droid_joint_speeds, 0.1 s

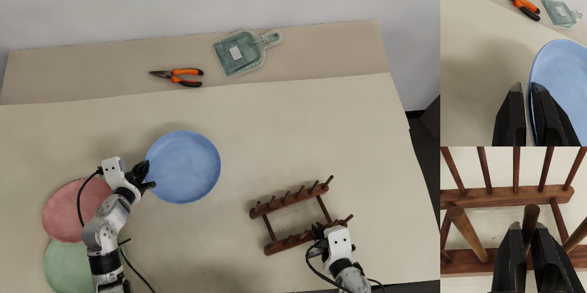R joints 12 -38 -27 -26 38 41 25, 271 -263 87, 86 23 -45, 24 -97 -3, 7. L joints -46 19 17 13 -43 59 7, 441 141 102, 84 -31 -45, -4 -86 52, 5. Camera 71 -33 1015, 41 -1 -91, -4 -100 0

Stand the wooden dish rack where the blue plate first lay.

[0.37, -0.12, -0.55, 0.91, -0.10, -0.67, 0.91, 1.00, -0.06, -0.35, -0.21, 0.91, 0.36, -0.97, -0.19, 1.00]
